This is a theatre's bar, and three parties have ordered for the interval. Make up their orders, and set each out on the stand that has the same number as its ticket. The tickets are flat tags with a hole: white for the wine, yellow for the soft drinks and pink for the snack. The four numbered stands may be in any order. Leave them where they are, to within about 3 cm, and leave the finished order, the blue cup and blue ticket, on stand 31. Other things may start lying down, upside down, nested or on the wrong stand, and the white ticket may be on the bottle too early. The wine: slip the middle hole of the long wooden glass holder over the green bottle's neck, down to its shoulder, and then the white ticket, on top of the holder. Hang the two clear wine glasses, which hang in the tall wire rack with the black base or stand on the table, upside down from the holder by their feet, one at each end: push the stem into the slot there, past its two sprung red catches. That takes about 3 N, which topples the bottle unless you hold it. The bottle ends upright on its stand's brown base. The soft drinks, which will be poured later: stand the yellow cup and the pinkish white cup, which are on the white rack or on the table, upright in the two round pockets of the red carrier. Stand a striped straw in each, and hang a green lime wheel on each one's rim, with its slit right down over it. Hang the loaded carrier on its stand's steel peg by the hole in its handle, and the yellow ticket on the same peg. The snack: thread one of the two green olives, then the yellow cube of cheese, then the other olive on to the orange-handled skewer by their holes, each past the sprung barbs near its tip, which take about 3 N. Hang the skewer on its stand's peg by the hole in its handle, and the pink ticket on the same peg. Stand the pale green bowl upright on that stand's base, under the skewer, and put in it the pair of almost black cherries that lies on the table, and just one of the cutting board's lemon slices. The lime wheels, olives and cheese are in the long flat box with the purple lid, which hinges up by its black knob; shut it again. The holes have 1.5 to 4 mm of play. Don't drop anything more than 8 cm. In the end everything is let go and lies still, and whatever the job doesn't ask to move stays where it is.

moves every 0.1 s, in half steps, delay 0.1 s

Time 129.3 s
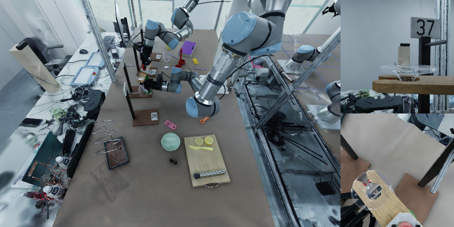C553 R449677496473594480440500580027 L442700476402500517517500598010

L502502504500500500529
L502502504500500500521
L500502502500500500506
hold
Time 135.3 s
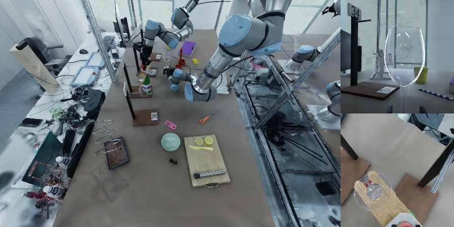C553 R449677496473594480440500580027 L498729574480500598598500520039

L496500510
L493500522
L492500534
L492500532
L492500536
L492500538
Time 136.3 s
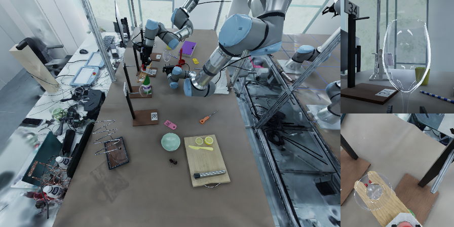C553 R449677496473594480440500580027 L496729583480500598598500520039

L490500547
L490500547
L490500547
L492500540
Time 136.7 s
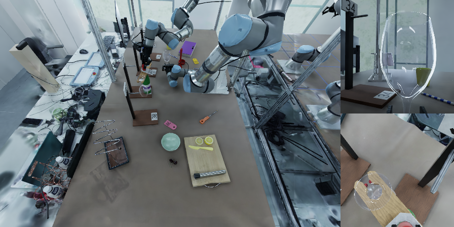C553 R449677496473594480440500580027 L494730588479500598598500521039

L495500528500500500460
L497500518500500500460
L498500510500500500460
L500500504
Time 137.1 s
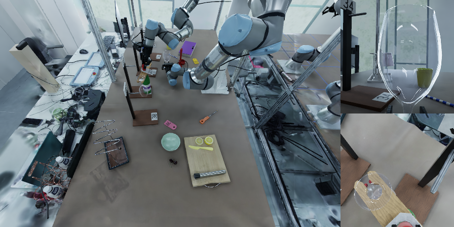C553 R449677496473594480440500580027 L494730592479500598598500521033

L500500502500500500472
L500500500500500500487
L500500500500500500489
L500500500500500500489
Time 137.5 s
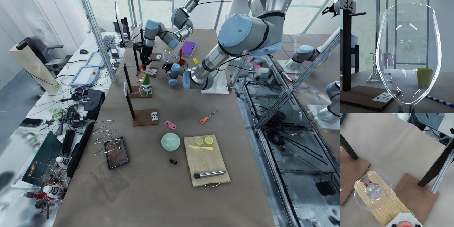C553 R449677496473594480440500580027 L494729593479500598598500521011

L500500500500500500489
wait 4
L500474500
L500446500
L500400500
L500364496
L500336496
L500320496
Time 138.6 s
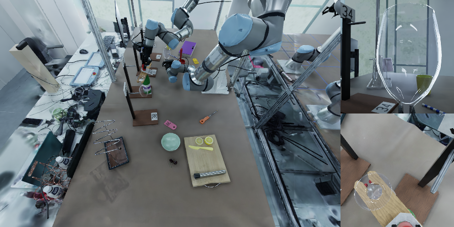C553 R449677496473594480440500580027 L494719593479500598598500521011

L500358494
L500376494
L502390494
L500422494
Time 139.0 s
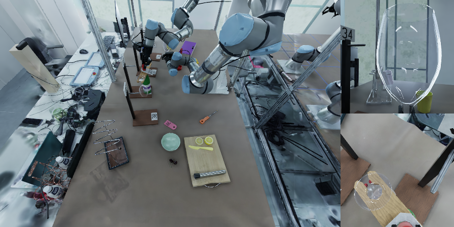C553 R449677496473594480440500580027 L494700593479500598598500521011

L500446496
L500472496
L500486496
L500496496
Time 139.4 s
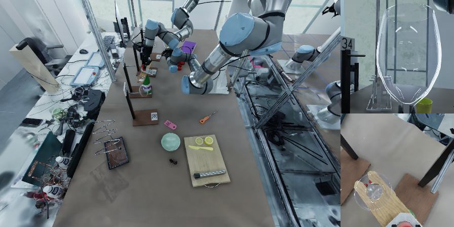C553 R449677496473594480440500580027 L494692593479500598598500521011

hold
hold
hold
hold
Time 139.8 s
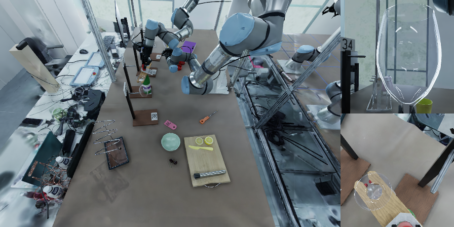C553 R449677496473594480440500580027 L494692593479500598598500521011

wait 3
L498500500500500502490
L494502498498496508490
L486504497495492516490
L478506493491488526490
L469510489488484537490
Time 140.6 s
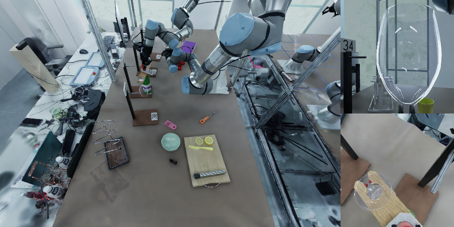C553 R449677496473594480440500580027 L493692592478500598598503522011

L461512486482480547490
L455514482479476557490
L449516478473472563490
L445516473469470570490
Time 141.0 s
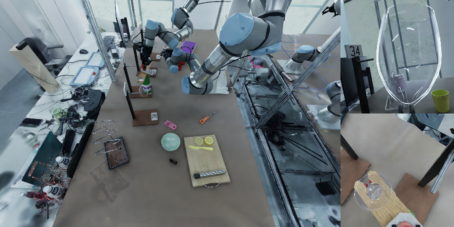C553 R449677496473594480440500580027 L488694590470502595593522529011

L442518469464468576490
L440518463460468578490
L440518459454468580490
L440516455450468581490
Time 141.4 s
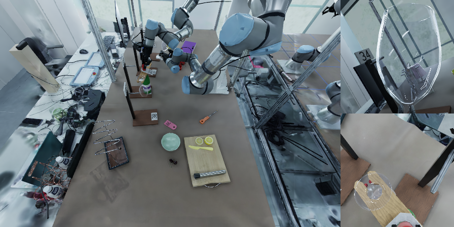C553 R449677496473594480440500580027 L479696585455504589574557535011

L442516453448468579490
L446514451446468577490
L450514450446470573490
L456512452445472567490
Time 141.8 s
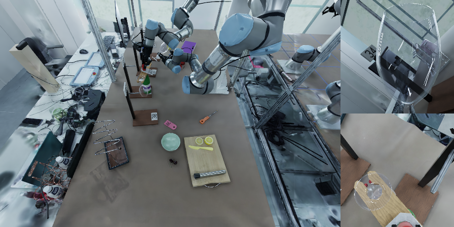C553 R449677496473594480440500580027 L472698579442506581546585527011

L460510454447474561490
L466508460451478552490
L472506463458482544490
L479504471466486534490
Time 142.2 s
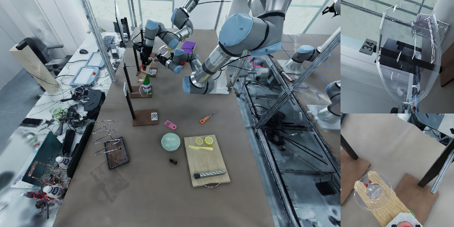C553 R449677496473594480440500580027 L467699574433507574524596513011

L487502481475490525490
L493500488483492515490
L498500496490496508490
L500500500494498504490
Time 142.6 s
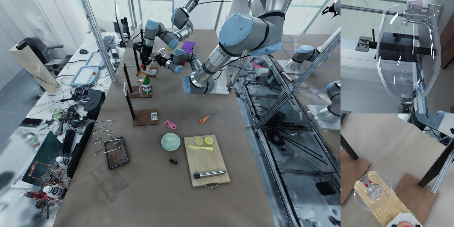C553 R449677496473594480440500580027 L465700571429507570512599502011

hold
L502498504
L504498504
L502498504
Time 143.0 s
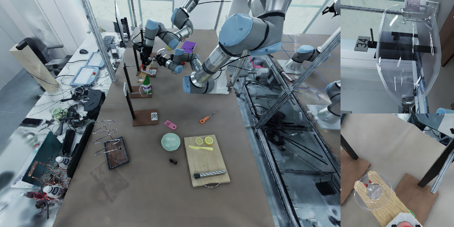C553 R449677496473594480440500580027 L465700570428507569510599500011

hold
hold
hold
hold
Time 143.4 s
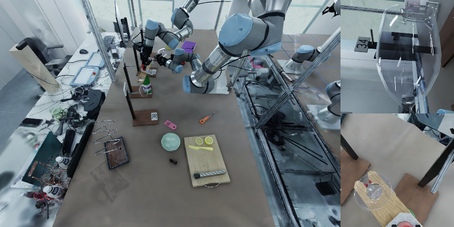C553 R449677496473594480440500580027 L465700571428507569510599500011

L500502498500500502490
L496502492494498506490
L491502486487494513490
L487504477477490521490
L480506465467486528490
L476506457456484536490
